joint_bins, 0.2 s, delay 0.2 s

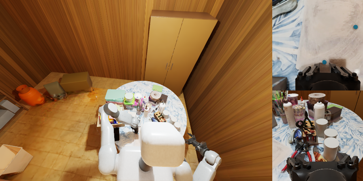R joints 83 -73 -86 117 4 -29 -79, 298 -452 208, 75 31 -59, 39 -92 2, 89. L joints -39 -77 116 -97 -75 25 10, 369 27 33, -2 -21 -98, -100 7 1, 26. Camera -83 59 1308, 67 0 -74, 2 -100 2

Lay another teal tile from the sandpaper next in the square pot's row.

128 128 128 128 128 128 128 255 131 130 125 129 131 130 129 77
